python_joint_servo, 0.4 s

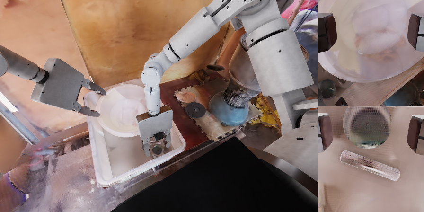R joints -144 -83 -55 101 -42 47 -124, 346 -179 181, -10 1 -100, 9 100 0, 101. L joints -150 -97 139 -89 -44 99 -115, 616 9 383, 25 -39 -88, 64 -61 46, 101. Torso joints 12. Base. Head -29 48. Camera 54 -30 896, 58 -32 -75, -48 -88 0
right.servo_j([-2.513, -1.455, -0.952, 1.757, -0.734, 0.819, -2.167])
right.gripper.move(0.101)
left.servo_j([-2.624, -1.686, 2.434, -1.554, -0.776, 1.733, -2.005])
left.gripper.move(0.101)
torso.move(0.012)
base.move(0.000, 0.000, 0.000)
head.move(-0.505, 0.838)

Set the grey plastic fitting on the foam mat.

right.servo_j([-2.563, -1.466, -0.961, 1.751, -0.777, 0.785, -2.138])
head.move(-0.503, 0.840)
